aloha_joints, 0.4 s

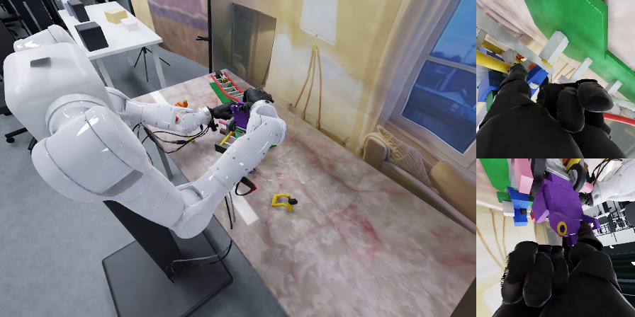R joints -73 -86 85 -97 -45 -35 44, 468 11 281, -31 81 -50, -91 -41 -9, 17, tips -11 -136 177, -10 -166 179, -18 -134 104, -4 -136 98, 14 -135 95. L joints 77 -63 -49 -76 19 3 34, 543 111 122, 44 -90 -1, 90 44 -1, 32, tips 7 132 196, 9 175 184, 1 131 108, 14 131 99, 30 132 94. Camera 39 -550 773, 39 54 -75, 81 -59 0
[1.352, -1.093, -0.860, -1.335, 0.329, 0.044, 0.587, 0.34, 0.007, 0.132, 0.196, 0.009, 0.175, 0.184, 0.001, 0.131, 0.108, 0.014, 0.131, 0.099, 0.030, 0.132, 0.094, -1.278, -1.503, 1.482, -1.699, -0.793, -0.606, 0.773, 0.18, -0.011, -0.136, 0.177, -0.010, -0.166, 0.179, -0.018, -0.134, 0.104, -0.004, -0.136, 0.098, 0.014, -0.135, 0.095]

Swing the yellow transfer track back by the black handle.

[1.376, -1.054, -0.875, -1.359, 0.315, 0.027, 0.588, 0.41, 0.006, 0.130, 0.197, 0.008, 0.176, 0.184, 0.001, 0.131, 0.108, 0.014, 0.131, 0.099, 0.030, 0.132, 0.094, -1.257, -1.493, 1.492, -1.715, -0.758, -0.587, 0.814, 0.25, -0.012, -0.135, 0.178, -0.011, -0.167, 0.180, -0.018, -0.134, 0.104, -0.004, -0.136, 0.098, 0.014, -0.135, 0.095]
